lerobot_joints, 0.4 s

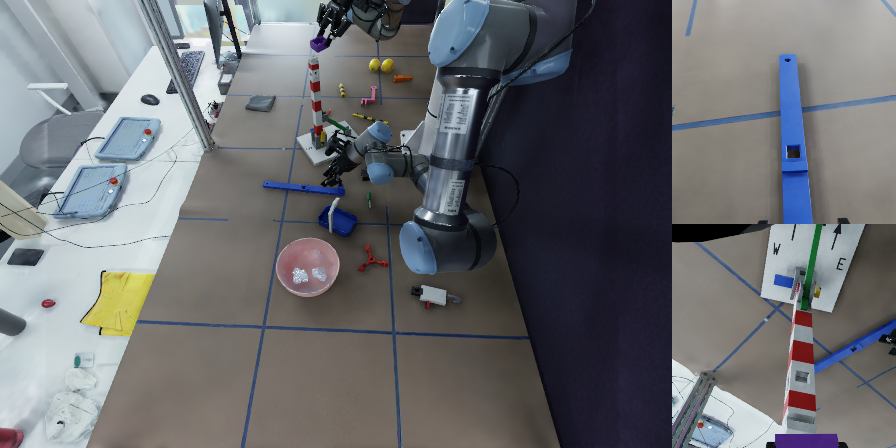R joints 37 -39 128 -110 96 207, 453 -44 456, 47 33 -82, -66 74 -8, 43. L joints -20 -102 -107 -118 -67 -68, 447 241 75, 62 -6 -79, -11 -99 -2, 48. Camera 360 1117 1016, 3 -58 -82, -100 -4 -2
{"right_j1.pos": 36.7, "right_j2.pos": -39.4, "right_j3.pos": 128.1, "right_j4.pos": -110.0, "right_j5.pos": 95.5, "right_j6.pos": 207.1, "right_grip.pos": 49, "left_j1.pos": -19.8, "left_j2.pos": -101.6, "left_j3.pos": -107.3, "left_j4.pos": -117.8, "left_j5.pos": -67.1, "left_j6.pos": -68.0, "left_grip.pos": 54}

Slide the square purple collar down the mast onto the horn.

{"right_j1.pos": 35.2, "right_j2.pos": -40.1, "right_j3.pos": 127.2, "right_j4.pos": -107.3, "right_j5.pos": 91.7, "right_j6.pos": 213.6, "right_grip.pos": 4, "left_j1.pos": -19.8, "left_j2.pos": -101.6, "left_j3.pos": -107.3, "left_j4.pos": -117.8, "left_j5.pos": -67.1, "left_j6.pos": -68.0, "left_grip.pos": 54}
